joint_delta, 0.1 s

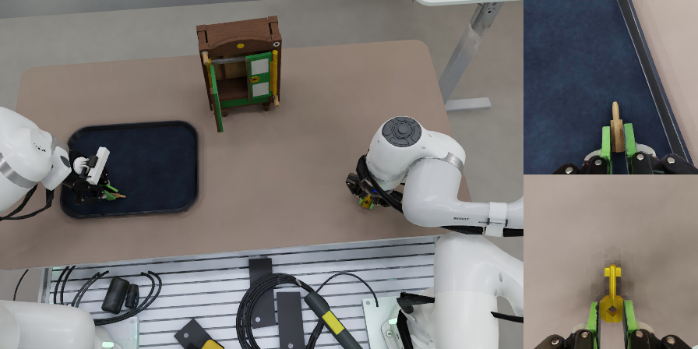R joints -102 69 115 -166 -61 105 95, 282 -309 24, 0 0 -100, -50 -87 0, 23. L joints -9 -14 11 -154 -33 128 130, 356 328 26, -13 -48 -87, -97 25 0, 10. Camera -163 -29 1156, 43 -2 -90, -8 -100 -1

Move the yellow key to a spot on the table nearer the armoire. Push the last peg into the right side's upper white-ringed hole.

R527498565540569464502477 L509426487497539461401490
